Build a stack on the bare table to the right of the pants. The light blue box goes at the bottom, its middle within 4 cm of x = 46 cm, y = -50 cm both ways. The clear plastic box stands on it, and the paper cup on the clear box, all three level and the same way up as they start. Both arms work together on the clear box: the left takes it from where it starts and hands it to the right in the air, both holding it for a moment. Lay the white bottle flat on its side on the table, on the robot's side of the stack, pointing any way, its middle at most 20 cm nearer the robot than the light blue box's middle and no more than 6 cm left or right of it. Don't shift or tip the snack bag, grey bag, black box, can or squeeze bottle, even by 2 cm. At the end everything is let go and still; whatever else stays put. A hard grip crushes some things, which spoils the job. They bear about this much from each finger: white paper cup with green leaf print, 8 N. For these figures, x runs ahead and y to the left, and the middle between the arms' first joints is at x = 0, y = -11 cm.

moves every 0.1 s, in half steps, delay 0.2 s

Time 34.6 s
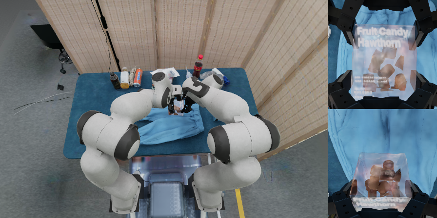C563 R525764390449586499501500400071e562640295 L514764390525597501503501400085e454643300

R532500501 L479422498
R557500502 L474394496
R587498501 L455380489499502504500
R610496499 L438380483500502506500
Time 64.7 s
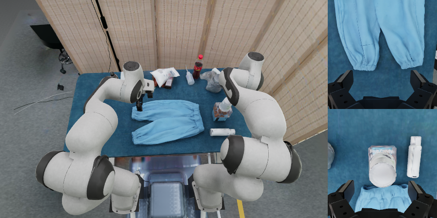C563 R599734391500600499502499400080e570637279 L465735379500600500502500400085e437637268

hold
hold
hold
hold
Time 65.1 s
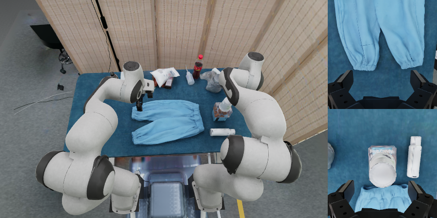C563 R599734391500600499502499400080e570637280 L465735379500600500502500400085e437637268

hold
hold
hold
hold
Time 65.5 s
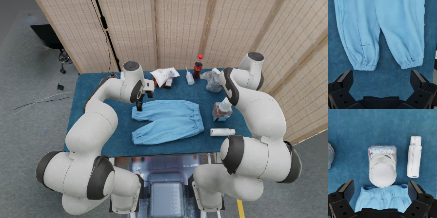C563 R599734391500600499502499400080e570637280 L465735379500600500502500400085e437637268

done
